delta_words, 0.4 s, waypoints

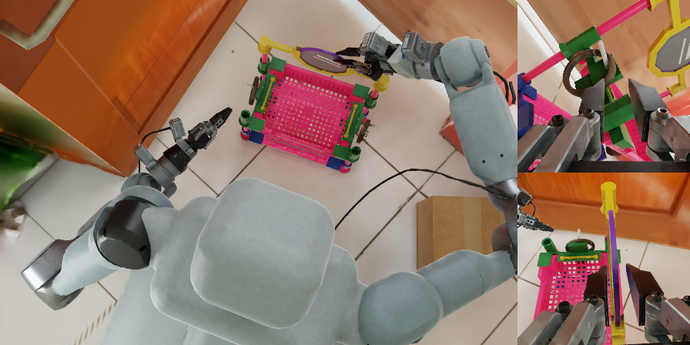R 179 1386 482, -73 63 25, 32 -1 95, 17. L -78 1566 404, 73 -6 69, 30 -87 -39, 21. Camera 1792, 0 99 16, 100 0 0

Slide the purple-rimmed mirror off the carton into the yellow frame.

R right 15 up 56 near 14 tipaway 0 close 1 L right 0 tipaway 0 open 1
